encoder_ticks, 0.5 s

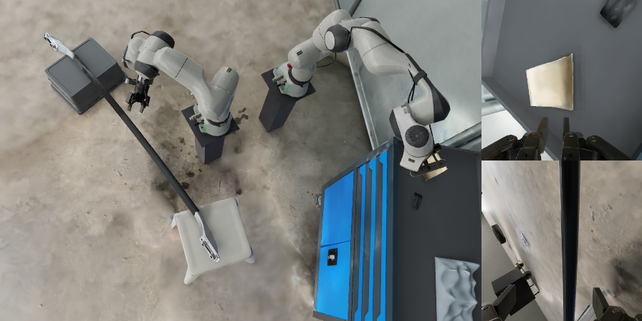R joints -144 71 -16 -98 78 103 -53, -349 -587 377, 55 -66 -51, 6 64 -76, 88. L joints 3 11 -13 -82 37 98 0, 668 298 1041, 21 53 -82, -19 -80 -57, 21. Camera 622 -669 2312, -21 23 -95, 49 86 10
412,2853,1865,935,2935,3222,1448,88,2080,2178,1899,1112,2472,3165,2052,21

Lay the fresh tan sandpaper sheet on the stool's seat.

412,2853,1865,933,2941,3227,1443,87,2076,2185,1898,1121,2487,3168,2044,21
